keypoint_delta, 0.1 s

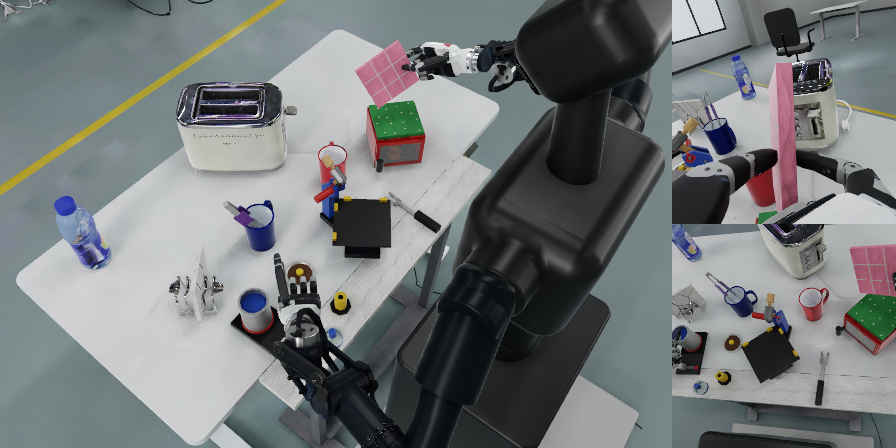R 154 870 1104, -97 13 -21, -17 22 96, 9, tips -16 117 201, -18 150 206, -23 117 143, -43 121 142, -62 127 142. L -107 933 588, -31 -32 90, -3 95 32, 43, tips 0 114 184, 6 183 187, 14 135 130, 34 139 128, 53 146 128. Camera 1135, 0 81 59, 100 0 0

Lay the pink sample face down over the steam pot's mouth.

R479478493504505497504495479t500500500 L529491519502505503483495492t500501500i500499500l500500500
